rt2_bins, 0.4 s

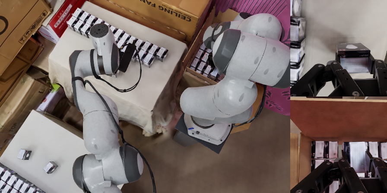R 38 -536 47, -5 39 -92, 100 3 -4, 32. L 455 -294 80, -10 6 -99, -17 98 8, 45. Camera 124 -16 1362, 11 -18 -98, -86 -51 0

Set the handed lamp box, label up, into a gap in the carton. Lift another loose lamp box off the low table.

0 123 131 107 127 129 126 162 128 128 128 128 128 128 125
